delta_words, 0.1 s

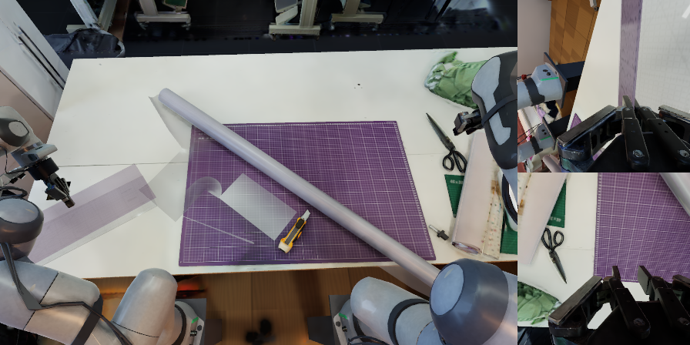R 551 652 455, -1 99 17, -99 1 -11, 31. L -645 940 355, 40 70 -59, -36 71 60, 4. Camera 1056, 0 89 45, 100 0 0

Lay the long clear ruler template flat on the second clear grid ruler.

R tipaway 0 open 1 L left 8 near 4 tipnear 1 tipleft 1 close 4
